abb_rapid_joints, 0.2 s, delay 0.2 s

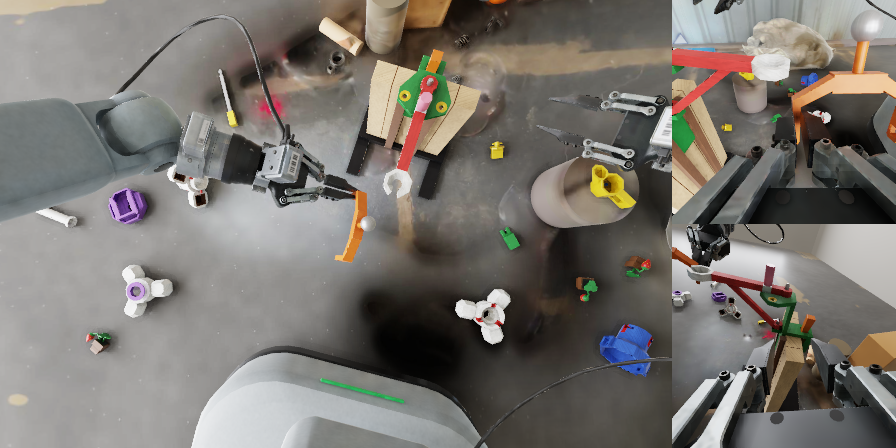R joints 6 28 -60 78 54 26 -53, 527 -146 440, 19 92 -35, 95 -8 30, 36. L joints -38 -32 118 -97 -74 -33 44, 369 87 397, -1 -95 -32, -100 -2 8, 7. Camera 289 69 967, 5 7 -100, 23 -97 -5
T_ROB_R: MoveAbsJ [5.8,28.3,-60.0,78.2,54.4,25.5,-52.6], vmax, fine, tool0;
T_ROB_R: g_MoveTo 36.3;
T_ROB_L: MoveAbsJ [-38.4,-32.0,117.6,-96.9,-74.5,-33.0,43.5], vmax, fine, tool0;
T_ROB_L: g_MoveTo 6.8;

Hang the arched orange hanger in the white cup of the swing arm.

T_ROB_R: g_MoveTo 36.9;
T_ROB_L: MoveAbsJ [-18.2,-39.8,103.4,-82.7,-81.2,-45.5,52.0], vmax, fine, tool0;
T_ROB_L: g_MoveTo 0.0;
